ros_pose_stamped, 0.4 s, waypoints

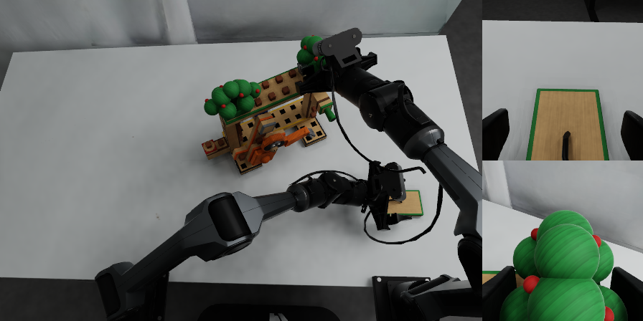R 453 -108 274, 78 36 -52, 41 -91 -1, 73. L 225 -320 41, 0 -87 -50, -100 0 0, 86. Camera -2 -2 869, 37 8 -93, 2 -100 -8
right_pose: {position: {x: 0.4533, y: -0.1084, z: 0.2741}, orientation: {x: -0.852, y: -0.180, z: -0.479, w: 0.109}}
right_gripper: {position: 0.0727}
left_pose: {position: {x: 0.2247, y: -0.3197, z: 0.0406}, orientation: {x: 0.611, y: -0.613, z: 0.354, w: 0.355}}
left_gripper: {position: 0.0861}

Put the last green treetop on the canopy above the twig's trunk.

right_pose: {position: {x: 0.4538, y: -0.1087, z: 0.2703}, orientation: {x: -0.881, y: -0.166, z: -0.422, w: 0.136}}
right_gripper: {position: 0.0320}
left_pose: {position: {x: 0.2248, y: -0.3198, z: 0.0407}, orientation: {x: 0.611, y: -0.613, z: 0.354, w: 0.355}}
left_gripper: {position: 0.0849}
